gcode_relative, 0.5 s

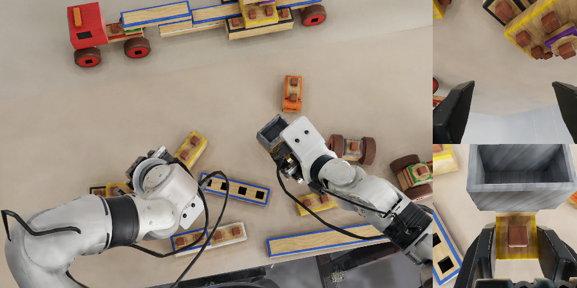R 335 -125 57, 57 42 -71, 60 -80 0, 31. L 299 124 116, 35 37 -86, -71 71 2, 69. Camera 70 17 929, 31 -3 -95, -10 -100 0

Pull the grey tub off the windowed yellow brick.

T1 G91 G1 X-9.0 Y8.0 Z17.9 A-2.5 B-4.9 C18.9 S0.0
T2 G91 G1 X-7.2 Y-31.3 Z16.5 A4.8 B0.4 C-19.8 S69.8
